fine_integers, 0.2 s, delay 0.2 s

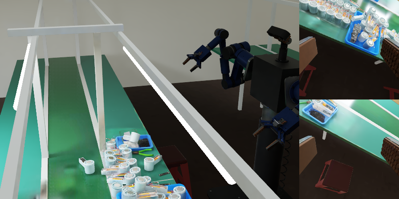R 324 -502 408, 77 2 -63, 31 -88 35, 75. L 367 520 386, 78 -2 -62, 24 -91 33, 75. Base. Camera 1136 1708 1104, -23 -90 -37, -97 24 0
32369,-50184,40831,25983,6644,12362,7492,36697,51996,38557,26091,5367,12554,7503,0,0,0

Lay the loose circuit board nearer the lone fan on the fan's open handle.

32375,-50185,40817,25986,6630,12364,7492,36698,51993,38556,26094,5363,12544,7503,1856,622,-270
